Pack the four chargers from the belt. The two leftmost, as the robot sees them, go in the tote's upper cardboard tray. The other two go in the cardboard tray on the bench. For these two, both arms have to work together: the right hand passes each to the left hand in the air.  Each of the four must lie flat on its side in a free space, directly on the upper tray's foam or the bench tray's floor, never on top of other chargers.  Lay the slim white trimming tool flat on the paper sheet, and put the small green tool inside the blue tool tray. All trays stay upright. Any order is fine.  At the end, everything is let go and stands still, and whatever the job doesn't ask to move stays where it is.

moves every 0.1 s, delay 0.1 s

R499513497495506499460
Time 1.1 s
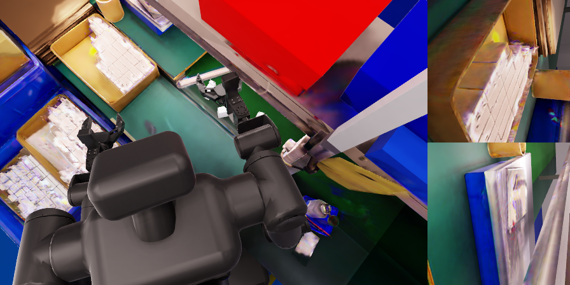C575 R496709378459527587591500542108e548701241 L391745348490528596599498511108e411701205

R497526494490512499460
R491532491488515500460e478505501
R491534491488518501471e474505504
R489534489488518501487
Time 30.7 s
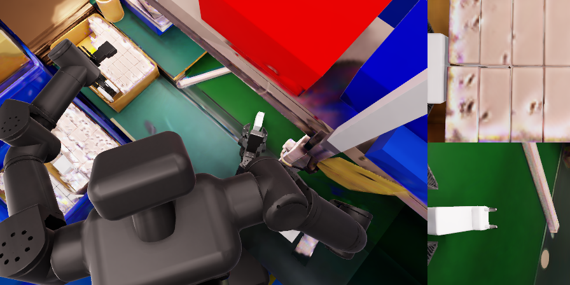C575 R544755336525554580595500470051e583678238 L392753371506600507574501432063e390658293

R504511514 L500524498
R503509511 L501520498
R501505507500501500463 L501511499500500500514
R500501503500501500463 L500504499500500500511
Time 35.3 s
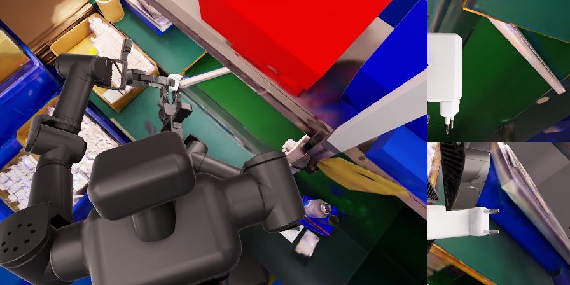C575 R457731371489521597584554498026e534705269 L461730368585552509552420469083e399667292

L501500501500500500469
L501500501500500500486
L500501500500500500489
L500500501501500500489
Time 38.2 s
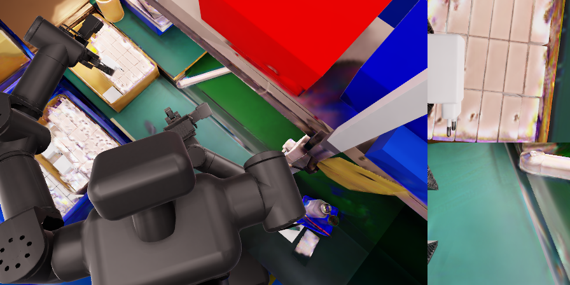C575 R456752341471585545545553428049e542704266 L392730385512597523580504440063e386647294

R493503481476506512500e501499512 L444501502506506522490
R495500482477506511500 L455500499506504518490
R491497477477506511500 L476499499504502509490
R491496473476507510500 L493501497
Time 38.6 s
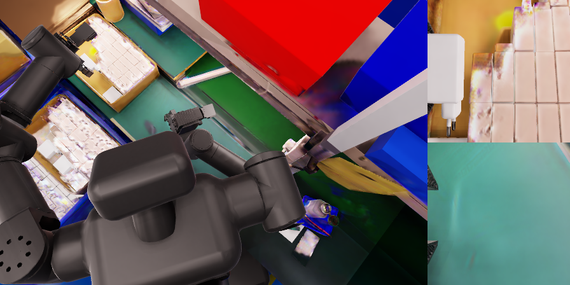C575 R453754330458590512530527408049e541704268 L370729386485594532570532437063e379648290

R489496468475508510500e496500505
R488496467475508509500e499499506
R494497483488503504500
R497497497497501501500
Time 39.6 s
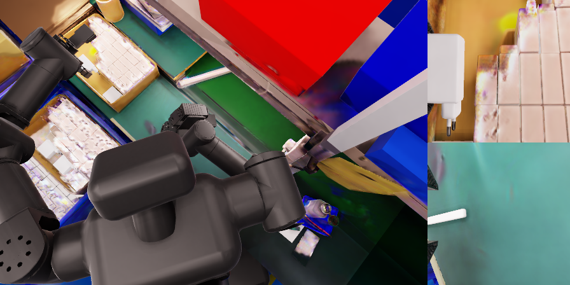C575 R448753319448585491518501402050e537704269 L370731387485593532570533437063e380650289

R478518494499503500500 L502550498
R483518494e497499510 L503548499499500500490
R489516497e505498515 L502539499
R494512500 L502532499
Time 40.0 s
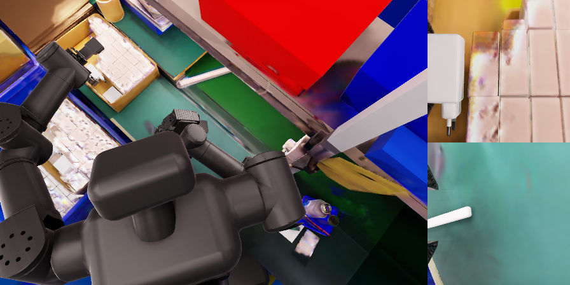C575 R441759317447584491515500401050e533705269 L370748386485594531570533436063e385656291

R495510500 L500524500
R495508500 L501519500
R496504500500500501460e505498509 L501510500499500500514
R498501500500500501460e506498509 L502503500499500500511
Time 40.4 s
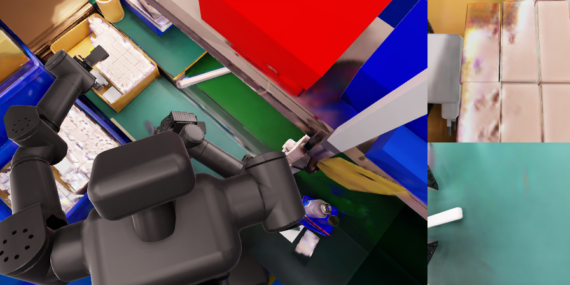C575 R439763317447584491515500401045e533704271 L370757386485594531570532436063e391661292

R502500502501500499460 L502500501500501500508
R502501500501499499478
R502501501501500499491
R502502501500500499492
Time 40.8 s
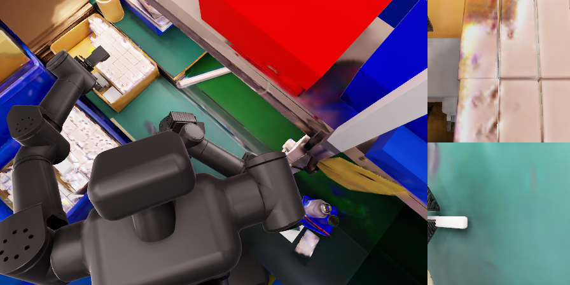C575 R438762317447584492515500401009e534704273 L370758386485594531570532436072e393661293

R502502501500500500492
R502502501500500500492
R503491500 L500484500
R503480499 L500468500
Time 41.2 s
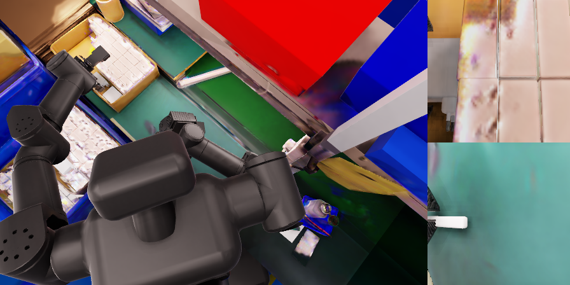C575 R439762317447585492515500401009e536704272 L371756385485594530569532436072e390659292

R515479488499505504492e524499491 L500448503
R527483477498509508492e540498469 L502438503
R547497465497511507492 L505435493
R553503460496512507492 L508438483
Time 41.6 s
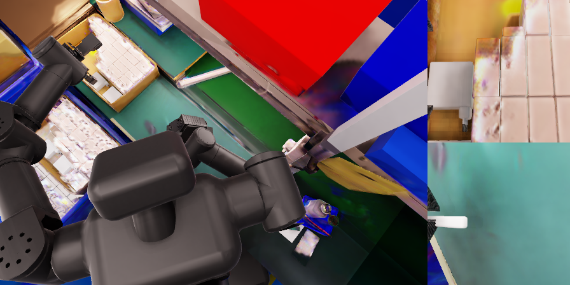C575 R449755311440580497504500400009e548702262 L371734384484594530570532436072e379651289

R557506457495511505492 L509449479
R559505459496511503492 L509457481e479486485
R559503460497511501492 L505478489e489495491
R560502459497510500492 L503493498
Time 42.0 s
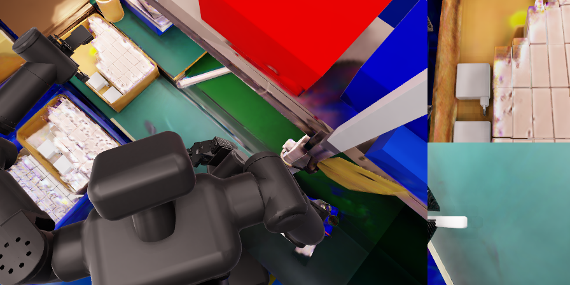C575 R469756298435576503490496401009e564693238 L373719377484594531569532436072e371644284

R560500459497509500492
R561500461497509498492e517438442
R561499461497509497492e508436447
R560497462497510497492
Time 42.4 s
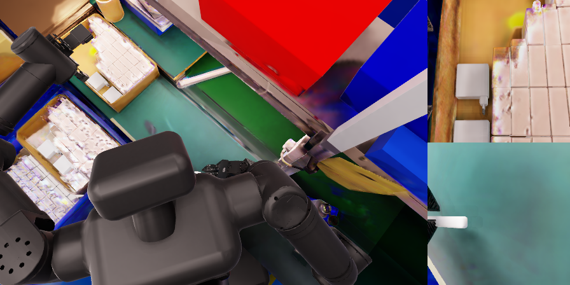C575 R494755282437577511476494403009e575667214 L373718377485594531569533436072e370644283

R562497462497509495492
R562496462498508494492
R561495462498508494492
R562496461498508494492
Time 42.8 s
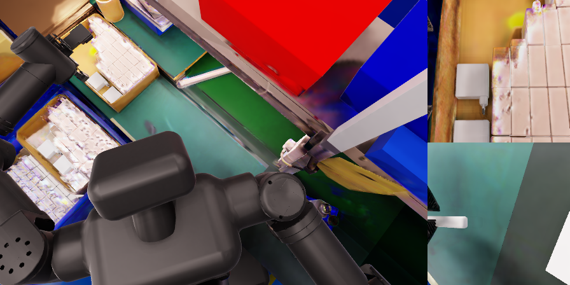C575 R515753271442580516466494406009e575646202 L374718377485594531569533436072e370644283

R561495462498508493492
R561495462498507493492 Le499494501
R557496464499507493492 Le499494501
R555498465500507493492 L497497502
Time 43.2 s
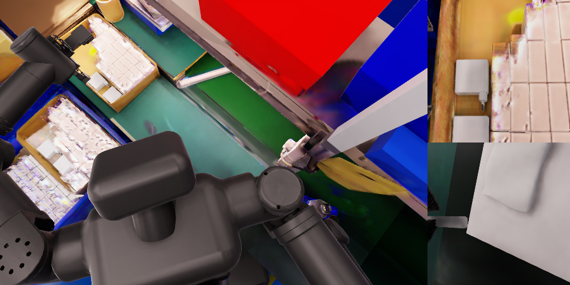C575 R542751256452585522455498411009e572626197 L374718377485594531569532435072e370643283

R542498471500506495492e501476503
R534499477499505496492e506481507
R516498487
R506499495
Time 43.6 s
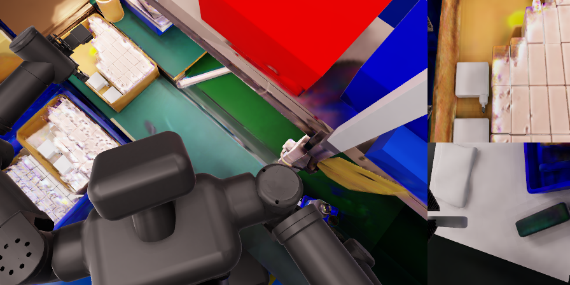C575 R555751246459588524449500414009e571618198 L374718377485594531569532435072e370642283

hold
R500499502
R499499502
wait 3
R498508501
R496518501
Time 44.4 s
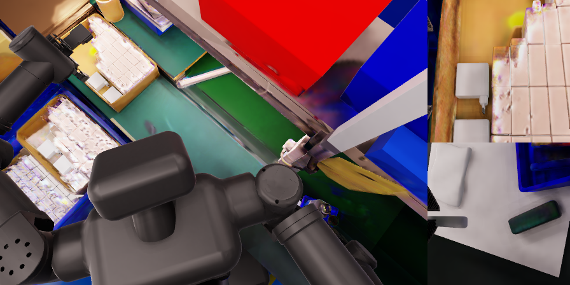C575 R555752247459588524449500414009e572619198 L374718377485594531569532436072e370642283

R495520501
R495517502
R496514501e507510504
R497511501e507507504
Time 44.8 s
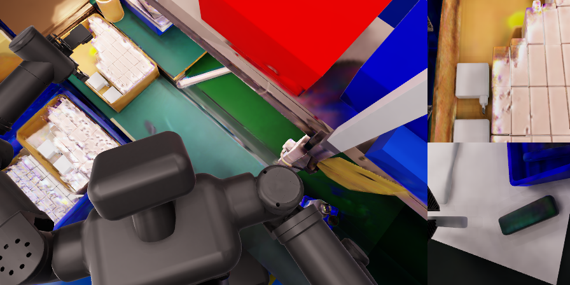C575 R554759247459588525449500414009e573624198 L374718377485594531569532436072e370642283

R498506499500499500519
R499503500500500499519
R499501500500500499515
R499501500500500500506
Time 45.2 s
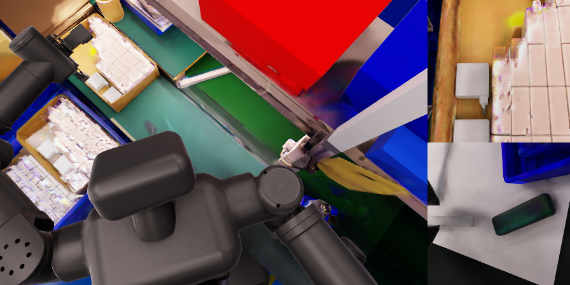C575 R553760247459588525449501414025e574625199 L374718377485594531569532436072e370642283

hold
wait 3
R500491500
R500481500
R505478495499495495500
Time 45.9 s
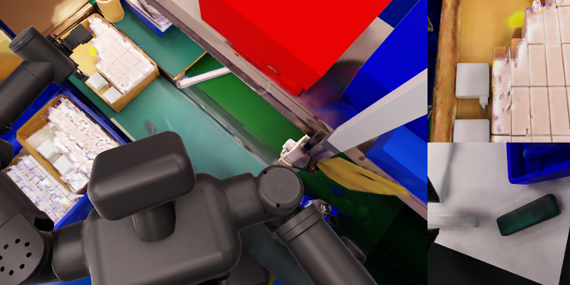C575 R553758248459588525449501414026e574624199 L374718377485594531569532436072e370642283

R509481490497491489500
R513489489496488484500
R515496489496486482500e509476512
R515498490496485483500e515481516
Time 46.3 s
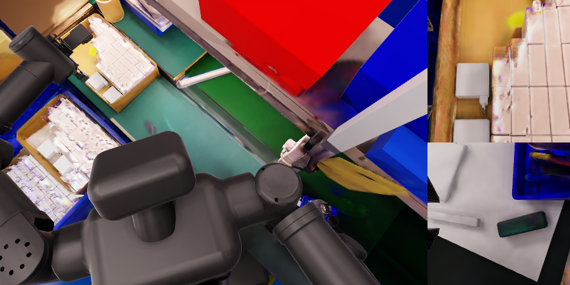C575 R559753244476596516465507407026e572614199 L374718377485594531569532436072e370642283

R512498487494484484500
R515497488494485483500
R516495489494485484500
R518495488494486486500e510498509
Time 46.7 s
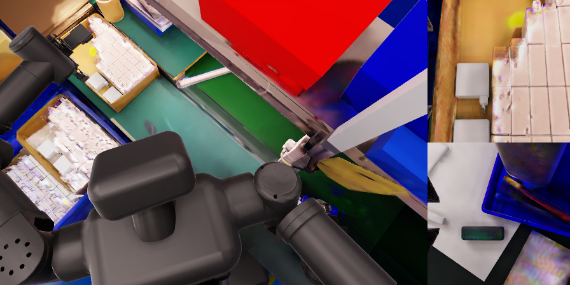C575 R567752240499600505490505401026e576610203 L374718377485594531569532436072e370642283

R519496488494486487500e511500509
R510498491496492493500
R500500496
hold
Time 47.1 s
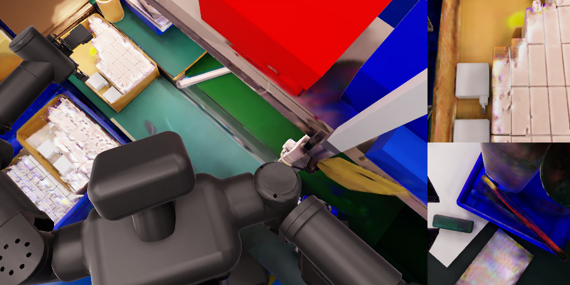C575 R572751236510599500502500400026e578610205 L374718377485594531569532436072e370642283

hold
hold
R502510500500491497500
R503520499501482494500
R500523498500488497500
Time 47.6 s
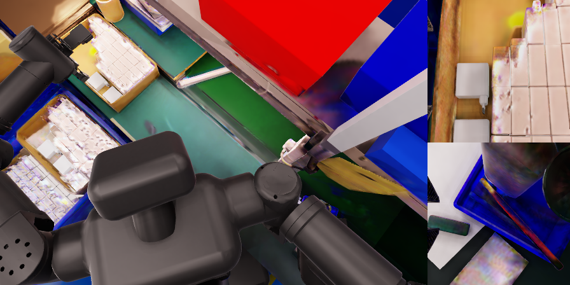C575 R573755237515599503515501401026e580614205 L374718377485594531569532436072e370642283

R500521497
R503517501
R502514500
R500508500500500500481e497508496
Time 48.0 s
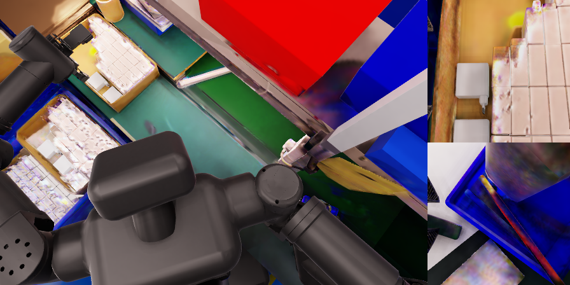C575 R574761237515599503518500402026e581620205 L374718377485594531569532436072e370642283

R500500500
R500500500500500500505
R500502500500500500512
R501501500500500500509
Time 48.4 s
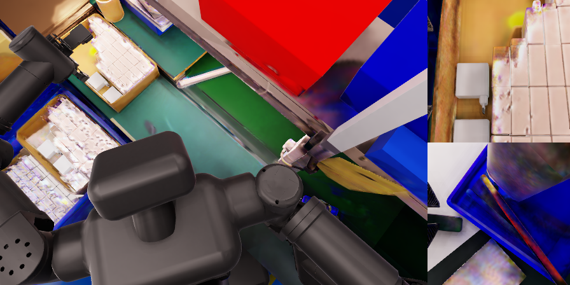C575 R573761236515599503518500402019e581621205 L374718377485594531569532436072e370642283

hold
hold
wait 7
R500501499500502500505
R500503499500504500505
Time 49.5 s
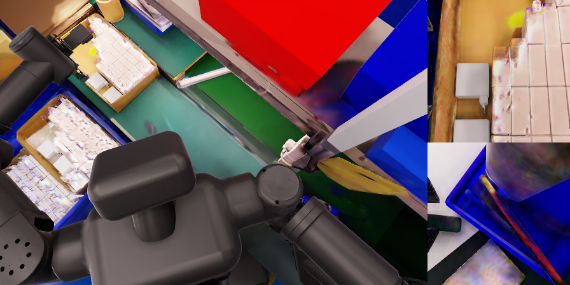C575 R573761236515599502517500401026e581621205 L374718377485594531569532436072e370642283

R500504500500505500500
R500504501501505500500
R500502500501503500477
R500501500500502500477
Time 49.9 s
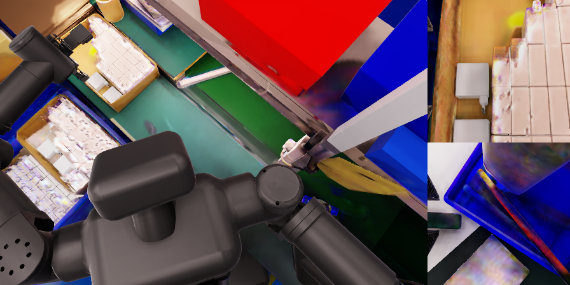C575 R573762236515599502512500401027e580622204 L374718377485594531569532436072e370642283

R500501500500501500483
R500501501500501500493
R500500500500501500493
R500500500500501500493
R498490500
R496479500
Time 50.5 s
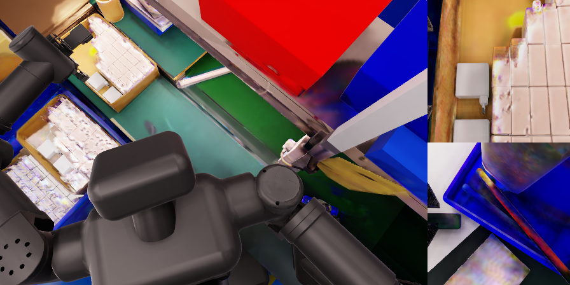C575 R573762236515599502511500401015e580621204 L374718377485594531569532436072e370642283

R502469492500505503490
R509464485501511507490
R526469477499517509490
R537477473498521510490
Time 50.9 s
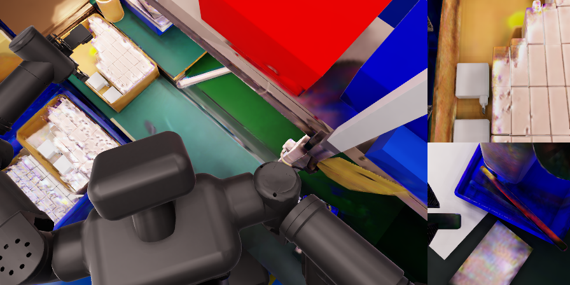C575 R573751232505600502498502400015e578607207 L374718377485594531569532436072e370642283

R549483477498522508490
R550485479498523508490
R551488494501523510490
R551492504504522511490
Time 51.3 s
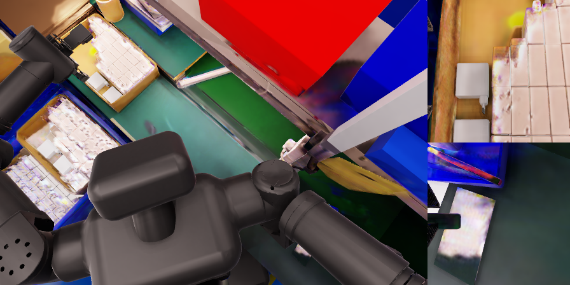C575 R591743224487599502460496408015e577601209 L374718377485594531569532436072e370642283

R547500523511516511490e489554463
R540507536516512511490e454609428
R529512545520511508490
R521513547520509506490e462618477
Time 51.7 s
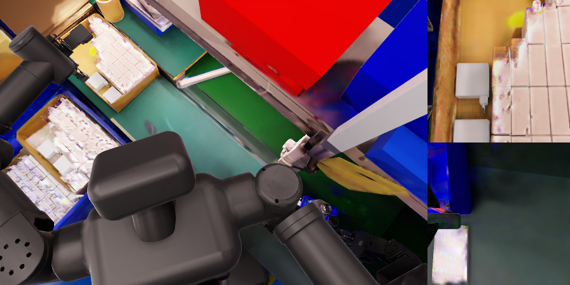C575 R604743230473595514448498415015e573619200 L374718377485594531569532436072e370642283

R512509533513506503490
R505504518506503500490
R501500505
hold
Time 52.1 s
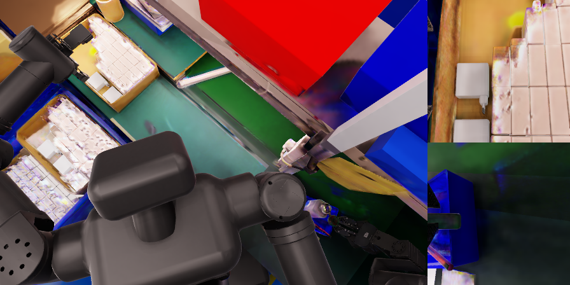C575 R608745240471591529442507419015e565646195 L374718377485594531569532436072e370642283

hold
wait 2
R493501507504498501490
R487500513508497503490
R486505514508497503490
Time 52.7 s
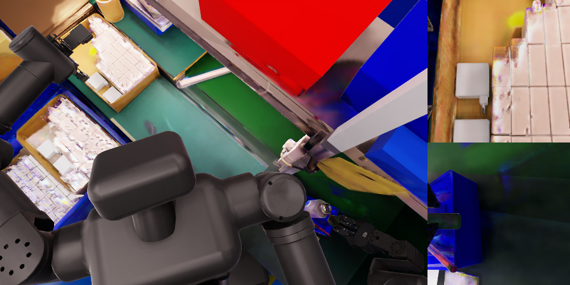C575 R605745242468589532445509417015e564648195 L374718377485594531569532436072e370642283

R488511516508499502490
R492515510504499501490e508503505
R495519505e511499505
R496517500
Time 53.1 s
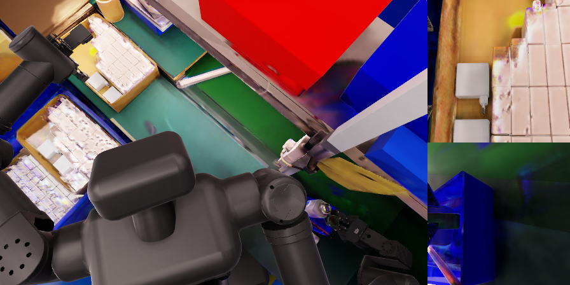C575 R602751247466586538445515418015e563654196 L374718377485594531569532436072e370642283

R497515500
R497513502
R498511503e508499504
R499506502501500500514e508495502
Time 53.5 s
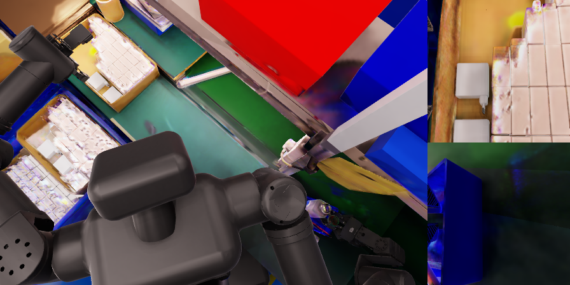C575 R602755247466586538445515418015e564655198 L374718377485594531569532436072e370642283

R498502498499499500511
R499500497499500500509
hold
R500500498
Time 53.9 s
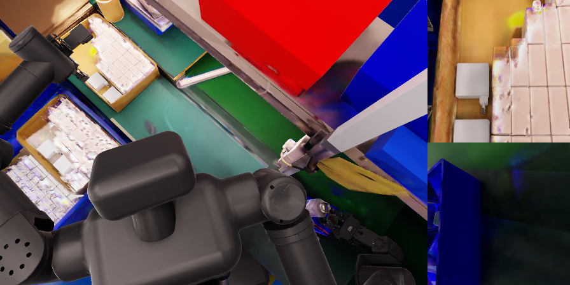C575 R601756248466586538445515418025e566654198 L374718377485594531569532436072e370642283

hold
hold
R503495495
R506491492
R509487488
